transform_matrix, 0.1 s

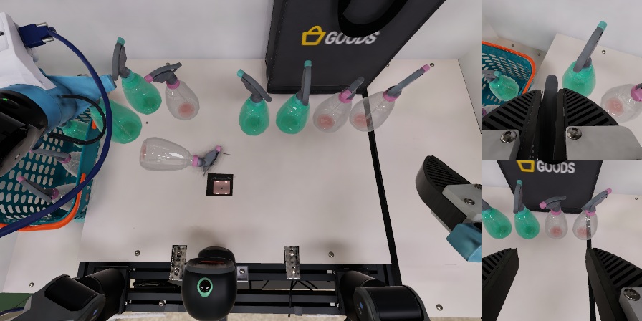R 204 -279 340, 77 3 -64, 6 -100 3, 63. L 368 267 247, 67 27 -69, 36 -93 -1, 12. Camera 140 -26 583, 28 1 -96, 1 -100 -1
right matrix: 0.640 0.064 0.766 0.204 0.060 -0.998 0.033 -0.279 0.766 0.025 -0.642 0.340; gripper: 0.063
left matrix: 0.651 0.357 0.670 0.368 0.238 -0.934 0.267 0.267 0.721 -0.014 -0.693 0.247; gripper: 0.012

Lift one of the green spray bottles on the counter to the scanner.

right matrix: 0.644 0.196 0.739 0.213 0.164 -0.979 0.117 -0.257 0.747 0.046 -0.663 0.330; gripper: 0.060
left matrix: 0.655 0.141 0.742 0.352 0.059 -0.989 0.136 0.241 0.753 -0.045 -0.656 0.278; gripper: 0.000
